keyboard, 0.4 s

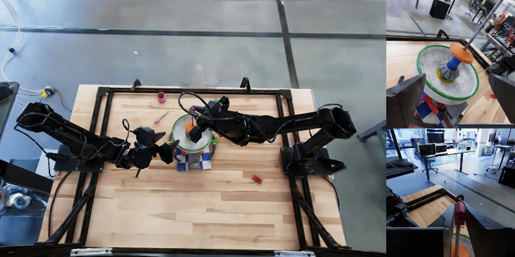R 6 690 392, -74 25 62, 65 1 76, 12. L -83 808 336, 72 35 60, 69 -45 -57, 79. Camera 1024, 1 91 42, 100 -1 0

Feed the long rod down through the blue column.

R> f6 x12
